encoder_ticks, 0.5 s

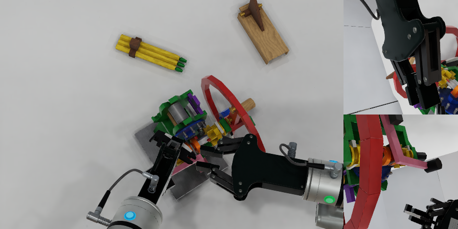R joints 2 101 -116 -86 -54 -50 -95, 292 1 225, 32 94 -14, -92 34 18, 17. L joints 1 -108 145 130 18 -59 -305, 323 42 195, 73 -40 -56, -48 29 -83, 4. Camera 165 64 935, 27 -3 -96, -11 -99 0
2070,3201,730,1074,1433,1474,965,17,2058,820,3695,3522,2248,1376,-1425,4

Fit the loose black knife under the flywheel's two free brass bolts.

2194,3037,300,701,1284,2219,1218,17,2130,982,3686,3442,2371,1696,-1381,0
